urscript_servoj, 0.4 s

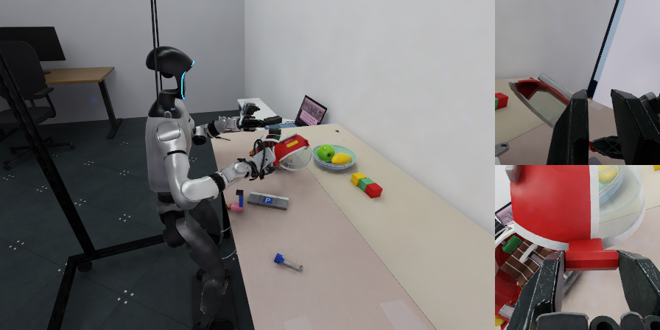R joints -18 -60 27 -23 88 -4 -14, 337 -119 122, 88 44 -16, 28 -78 -57, 36. L joints -33 28 -8 -14 -59 24 -25, 328 -1 224, 49 -82 29, -87 -41 29, 17. Camera 69 -845 587, 20 83 -53, 97 -23 0
servoj([-0.3070, -1.0456, 0.4639, -0.4075, 1.5346, -0.0698, -0.2411]) # right
rq_move(144) # right
servoj([-0.5728, 0.4821, -0.1425, -0.2410, -1.0213, 0.4152, -0.4443]) # left
rq_move(201) # left

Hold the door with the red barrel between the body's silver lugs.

servoj([-0.3928, -0.9630, 0.4769, -0.4684, 1.5255, -0.0847, -0.2418]) # right
rq_move(255) # right
servoj([-0.5711, 0.4809, -0.1440, -0.2427, -1.0234, 0.4173, -0.4430]) # left
rq_move(202) # left
